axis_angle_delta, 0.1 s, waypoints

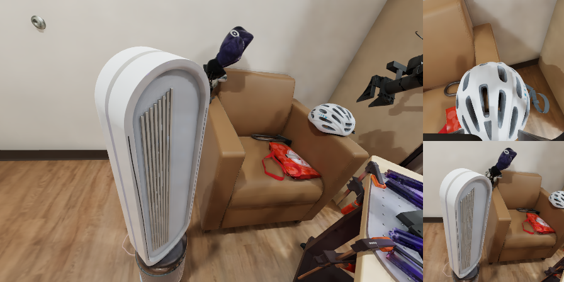R 542 -246 192, 77 -3 -64, -19 -96 -19, 73. Camera -77 674 411, 78 -23 -58, -18 -97 15

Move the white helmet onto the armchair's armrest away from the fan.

position: -0.1 -0.4 1.8; rotation: -0.47 -0.88 -0.07 2.1; gripper: 7.4
